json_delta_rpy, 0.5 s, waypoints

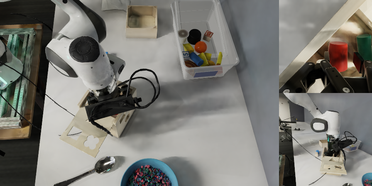R 468 -261 63, 11 3 -99, -97 -20 -11, 48. Camera 530 -640 884, 3 46 -89, 100 -7 0

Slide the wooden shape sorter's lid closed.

{"arm": {"position": {"x": -22.3, "y": -31.4, "z": 108.0}, "rotation": {"roll": -3.9, "pitch": 2.5, "yaw": 0.2}, "grip": 0.09}}
